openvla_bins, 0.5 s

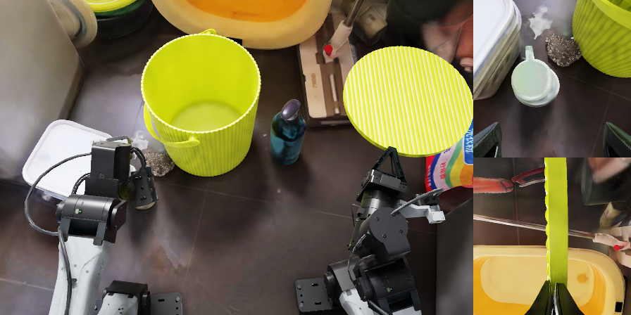R 283 -5 786, 35 -86 38, 2 41 91, 5. L -215 51 865, -5 -14 99, 98 -19 2, 70. Camera 1032, 0 -41 -91

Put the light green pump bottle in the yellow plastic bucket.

128 128 128 128 128 128 0 129 128 128 128 128 130 183
